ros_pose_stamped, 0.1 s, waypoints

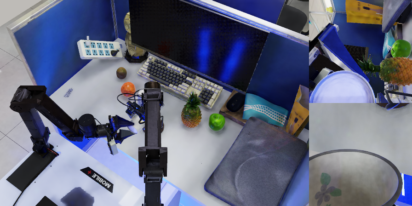R 260 -56 193, -3 39 -92, 1 -92 -39, 66. L 225 -50 189, 59 -80 6, -1 -9 -100, 58. Camera -294 -497 1241, 51 33 -79, 55 -84 0
right_pose: {position: {x: 0.2604, y: -0.0562, z: 0.1927}, orientation: {x: -0.980, y: -0.010, z: 0.013, w: 0.198}}
right_gripper: {position: 0.0661}
left_pose: {position: {x: 0.2247, y: -0.0504, z: 0.1885}, orientation: {x: -0.232, y: 0.644, z: -0.699, w: 0.207}}
left_gripper: {position: 0.0581}

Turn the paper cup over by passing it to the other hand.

right_pose: {position: {x: 0.2604, y: -0.0562, z: 0.1927}, orientation: {x: -0.979, y: -0.011, z: 0.014, w: 0.203}}
right_gripper: {position: 0.0631}
left_pose: {position: {x: 0.2245, y: -0.0507, z: 0.1890}, orientation: {x: -0.232, y: 0.643, z: -0.699, w: 0.211}}
left_gripper: {position: 0.0735}
